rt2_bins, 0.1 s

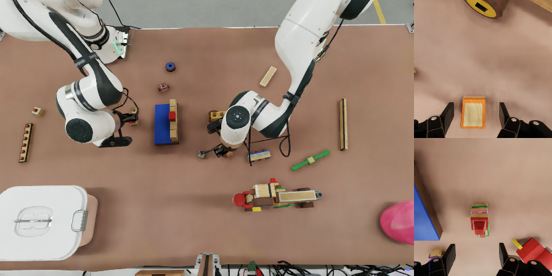R 420 -335 110, -54 -3 -84, 7 -100 -1, 63. L 551 105 24, -2 0 -100, -50 87 1, 64. Camera 830 28 933, -35 -2 -94, 0 100 -2

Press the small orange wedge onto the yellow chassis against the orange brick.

0 128 128 128 128 128 128 73 128 128 127 128 128 128 72
